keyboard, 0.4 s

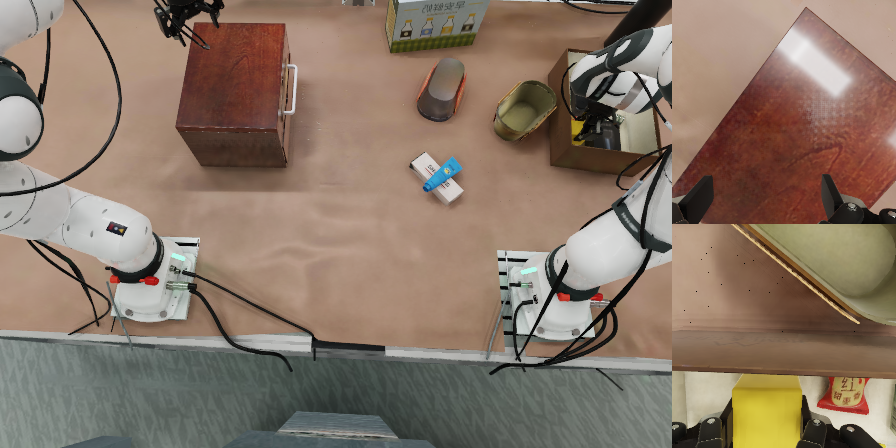R 709 1024 660, 1 100 -2, 15 2 99, 51. L -327 749 749, 0 100 0, 80 0 60, 88. Camera 1080, 0 94 34, 100 0 0

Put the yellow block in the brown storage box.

R> f7 x40
